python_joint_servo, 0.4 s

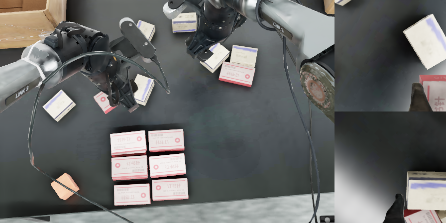R joints 29 129 -95 0 57 -16, 390 -75 67, 3 2 -100, 70 -71 1, 69. L joints -28 107 -60 -7 38 31, 297 106 85, 8 -12 -99, -83 -56 0, 38. Camera -3 -1 853, 31 3 -95, -3 -100 -4
right.servo_j([0.514, 2.251, -1.658, 0.000, 1.001, -0.273])
right.gripper.move(0.069)
left.servo_j([-0.492, 1.871, -1.043, -0.119, 0.669, 0.536])
left.gripper.move(0.038)

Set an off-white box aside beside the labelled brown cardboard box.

right.servo_j([0.505, 2.330, -1.638, -0.001, 0.937, -0.275])
right.gripper.move(0.070)
left.gripper.move(0.031)
